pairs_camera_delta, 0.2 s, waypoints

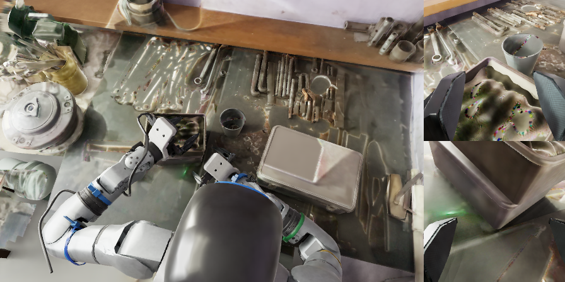R -18 56 761, -66 -42 63, 63 -77 14, 82. L -61 -33 701, 67 -53 52, 71 67 -22, 57. Camera 740, 0 -44 -90

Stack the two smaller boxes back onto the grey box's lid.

R: position x=-9 y=+0 z=+7 rotation rx=+2.1 ry=-0.8 rz=-1.7 | L: position x=-35 y=+15 z=-18 rotation rx=+4.6 ry=+0.5 rz=+0.2 grip=+7
